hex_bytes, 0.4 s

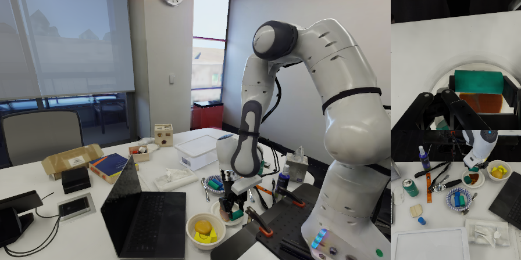R 198 625 638, 21 96 -19, -84 7 -54, 60. Camera 673, 1 36 93, 100 -3 0

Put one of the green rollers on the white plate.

7FB805829800800800C47
